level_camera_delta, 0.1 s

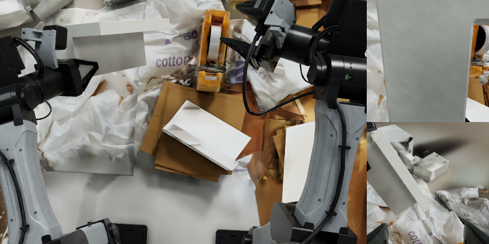R 90 568 271, -84 32 44, 42 -14 90, 60. L -200 703 243, 51 66 54, 84 -51 -17, 23. Camera 983, 0 98 17, 100 0 0

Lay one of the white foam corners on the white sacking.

R485482494512487505501 L524466524522521486494
